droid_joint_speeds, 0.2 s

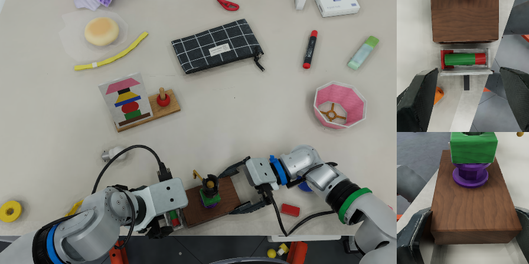R joints -46 -47 54 22 42 -16 73, 235 -52 23, -17 92 -36, 98 19 1, 70. L joints -47 59 -28 -50 -36 87 -45, 209 76 59, 8 -42 -90, -99 -17 -1, 59. Camera 76 32 671, 43 -7 -90, -15 -99 0

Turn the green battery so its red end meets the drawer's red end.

[0.00, 0.00, 0.00, 0.00, 0.00, 0.00, 0.00, 0.30, -0.03, 0.10, -0.02, 0.05, -0.29, -0.14, 0.24, 0.29]
